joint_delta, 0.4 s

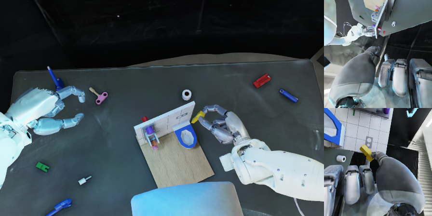R joints 76 -60 -18 115 -12 -46 11, 445 -90 178, 41 90 -17, -71 43 55, 13, tips -38 -85 194, -36 -105 194, -20 -77 98, -1 -80 91, 17 -86 81. L joints 117 -88 -25 106 -74 9 21, 437 244 334, 10 -72 -69, 97 -9 23, 28, tips -46 80 196, -44 115 195, -20 75 101, 1 78 94, 18 84 83. Camera 176 51 1037, 33 -2 -94, -6 -100 0

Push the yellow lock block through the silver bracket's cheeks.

R401536616525756484503487t500500500m500500500r500500500 L500500500500500500500503t500501500i500499500r500500500
